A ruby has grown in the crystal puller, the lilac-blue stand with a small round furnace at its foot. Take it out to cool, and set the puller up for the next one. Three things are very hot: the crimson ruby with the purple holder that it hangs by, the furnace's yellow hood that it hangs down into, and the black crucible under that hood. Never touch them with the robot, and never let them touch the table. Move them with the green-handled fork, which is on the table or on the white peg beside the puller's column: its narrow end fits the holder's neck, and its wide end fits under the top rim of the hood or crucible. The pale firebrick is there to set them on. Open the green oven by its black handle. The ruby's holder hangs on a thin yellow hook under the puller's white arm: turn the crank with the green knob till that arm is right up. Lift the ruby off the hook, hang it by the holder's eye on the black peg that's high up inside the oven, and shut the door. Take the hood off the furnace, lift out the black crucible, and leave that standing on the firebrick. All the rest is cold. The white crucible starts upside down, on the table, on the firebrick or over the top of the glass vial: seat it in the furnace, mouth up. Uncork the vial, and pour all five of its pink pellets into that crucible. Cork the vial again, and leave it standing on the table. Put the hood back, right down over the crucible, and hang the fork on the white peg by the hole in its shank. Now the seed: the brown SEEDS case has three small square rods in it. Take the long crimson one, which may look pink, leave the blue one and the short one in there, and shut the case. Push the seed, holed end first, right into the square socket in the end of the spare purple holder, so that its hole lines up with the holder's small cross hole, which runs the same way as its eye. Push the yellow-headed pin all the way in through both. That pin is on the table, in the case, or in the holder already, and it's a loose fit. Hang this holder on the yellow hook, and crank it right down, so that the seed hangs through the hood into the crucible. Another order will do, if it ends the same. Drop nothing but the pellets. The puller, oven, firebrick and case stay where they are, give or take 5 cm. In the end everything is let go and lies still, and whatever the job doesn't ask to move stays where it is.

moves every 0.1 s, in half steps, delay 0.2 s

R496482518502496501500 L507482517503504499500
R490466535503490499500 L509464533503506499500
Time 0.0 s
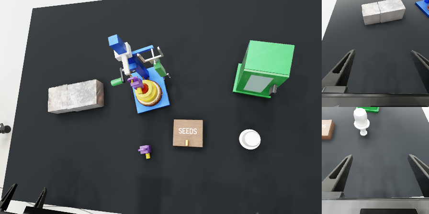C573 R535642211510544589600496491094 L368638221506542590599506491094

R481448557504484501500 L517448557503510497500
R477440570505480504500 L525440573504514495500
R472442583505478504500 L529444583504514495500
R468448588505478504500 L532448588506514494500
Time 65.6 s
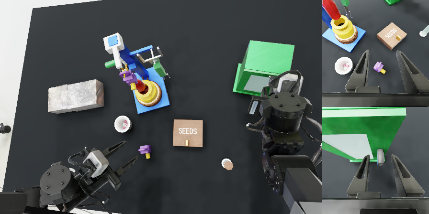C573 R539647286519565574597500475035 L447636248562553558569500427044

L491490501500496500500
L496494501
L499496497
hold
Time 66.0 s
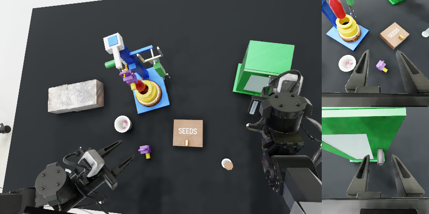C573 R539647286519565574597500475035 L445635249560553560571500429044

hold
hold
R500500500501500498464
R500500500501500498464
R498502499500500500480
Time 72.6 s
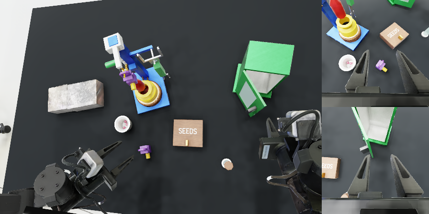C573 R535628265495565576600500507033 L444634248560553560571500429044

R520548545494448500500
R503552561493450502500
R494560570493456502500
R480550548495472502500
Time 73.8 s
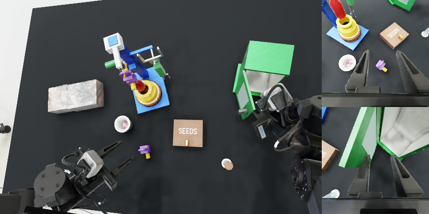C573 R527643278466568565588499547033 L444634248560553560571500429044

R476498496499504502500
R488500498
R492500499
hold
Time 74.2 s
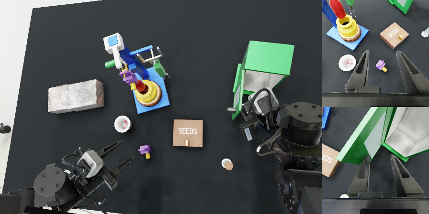C573 R522643277470567567591500541033 L444634248560553560571500429044

hold
hold
R502492488500500500511
R506484477500498500511
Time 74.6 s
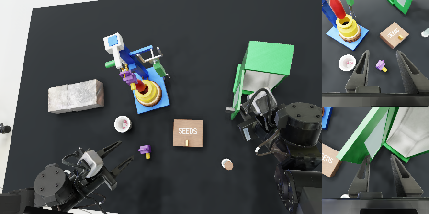C573 R522643277470567567591500542033 L444634248560553560571500429044

R491478461502500501506
R475478451506502502500
R449482452509498503500
R436488460509498503500
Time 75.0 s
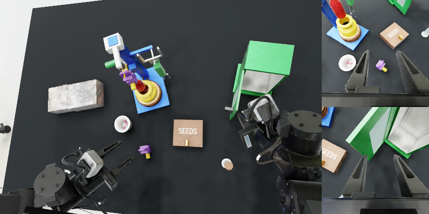C573 R521641271469567568591500541043 L444634248560553560571500429044

R434492465509496505500
R430496475511494506500
R426498486511496506500
R419502488508494507500
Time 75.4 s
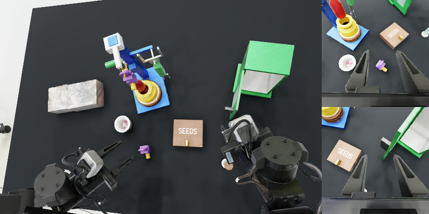C573 R510638265469562572591499541043 L444634248560553560571500429044

R417504500508494507500
R419504511511494506500
R422504516511496506500
R427506527509496505500
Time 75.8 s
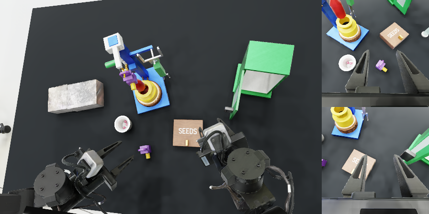C573 R496636265465553577591499541043 L444634248560553560571500429044

R431506537511496504500
R435504544511498504500
R442506549509496503500
R447506557509496503500
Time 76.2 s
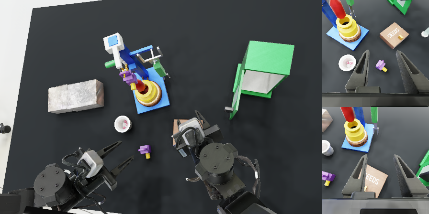C573 R483636271462545581591500542043 L444634248560553560571500429044

R456506556509500503500
R464508559508500503500
R470508559506498502500
R480508550
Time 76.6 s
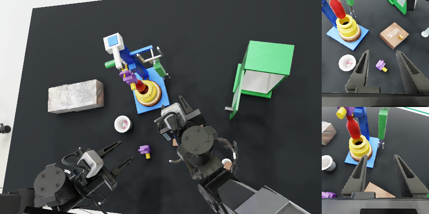C573 R473636281460538583590499544043 L444634248560553560571500429044

R489510541503502499500
R493506536504500499500
R496506535
R500506523
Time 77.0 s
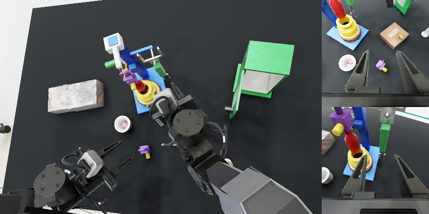C573 R469636290459534584590499544043 L444634248560553560571500429044

R500506519
R500504517
R501504520502500501500
R501504520
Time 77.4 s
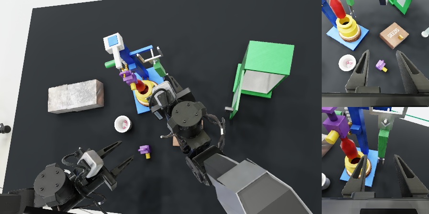C573 R468636294459533585590499544043 L444634248560553560571500429044

R503506514
R502504513
R502504513
R502506511
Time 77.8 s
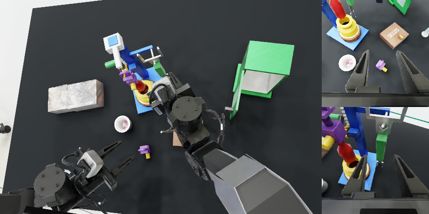C573 R468635297458532585590499544043 L444634248560553560571500429044

R504506508
R503506503
R501504503
R501504503
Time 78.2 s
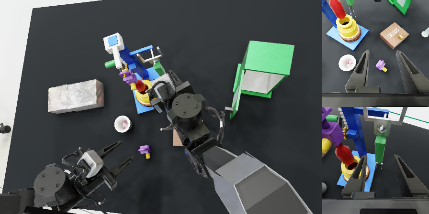C573 R468636298458532585590499544043 L444634248560553560571500429044

R501504503
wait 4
R497504508
R494506517501502503500
R490510522
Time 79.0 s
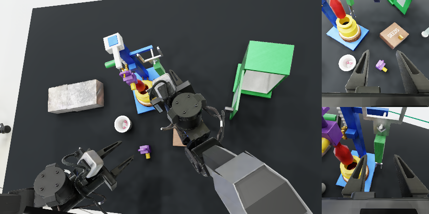C573 R468636298459533585590499544043 L444634248560553560571500429044

R490512522
R491508518
R495506513500502500500
R494506511
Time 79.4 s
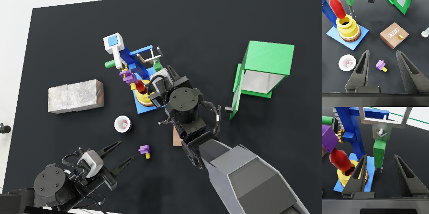C573 R466637302459532586590499544043 L444634248560553560571500429044

R493506512501502503500
R495506513
R497506509
R499502508
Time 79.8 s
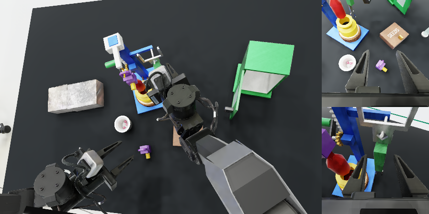C573 R465639305459531586590499543043 L444634248560553560571500429044

R497502508
R499502504
hold
hold
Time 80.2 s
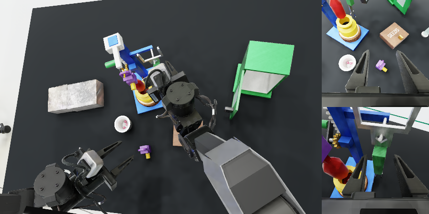C573 R464639306460531586590499543043 L444634248560553560571500429044

hold
R500500500500502500460
R500500500500502500460
R498500499500500500471
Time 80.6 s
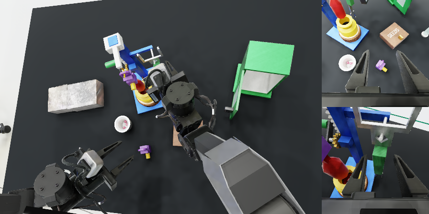C573 R464639306460531586590499543036 L444634248560553560571500429044

R500500500500500500483
R500500500500500500483
R500500500500500500483
hold
